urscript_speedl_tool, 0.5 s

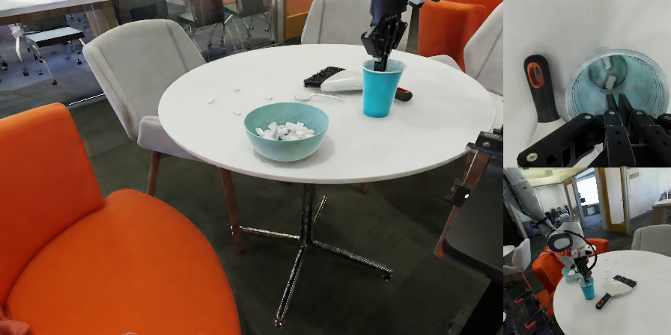R 278 257 740, 4 100 2, -80 5 -59, 8. Camera 372, -4 58 82, 100 7 0

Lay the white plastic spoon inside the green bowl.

speedl(in_tool([-0.211, 0.063, 0.012, -0.06, -0.01, -0.90]), a=5)
rq_move(152)
